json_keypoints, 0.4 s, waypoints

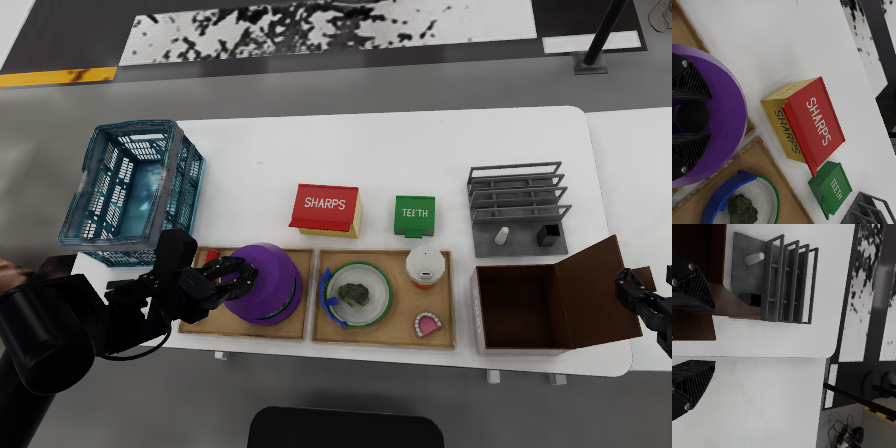R 324 -539 240, 64 -10 -76, 1 -99 13, 43. L 375 94 141, 52 -39 -76, -60 -80 0, 29. Camera 143 -205 858, 41 16 -90, 4 -99 -16
{"right": {"points": [246.7, -526.7, 330.8, 323.8, -507.4, 235.5, 324.1, -569.7, 243.9]}, "left": {"points": [312.6, 140.2, 232.7, 359.7, 73.9, 141.1, 389.3, 113.5, 141.0]}}

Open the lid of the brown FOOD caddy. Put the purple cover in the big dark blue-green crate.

{"right": {"points": [245.7, -528.2, 330.1, 322.5, -510.3, 234.5, 322.6, -571.8, 243.2]}, "left": {"points": [312.9, 140.6, 232.5, 368.8, 86.1, 140.8, 380.8, 102.1, 140.8]}}
